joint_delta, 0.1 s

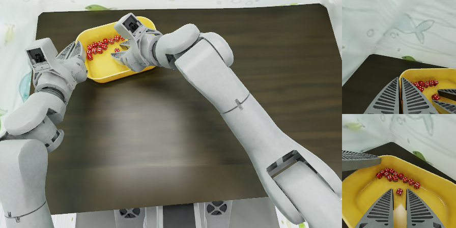R joints -41 -1 -38 -87 2 -63 24, 600 174 23, 43 56 -71, 79 -61 -1, 33. L joints 81 4 -9 -126 -22 57 11, 600 291 53, 85 4 -52, 14 -98 15, 5. Camera 228 38 640, 26 -3 -97, -2 -100 3

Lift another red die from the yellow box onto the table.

R503506497517498515495472 L500500500500500500500496
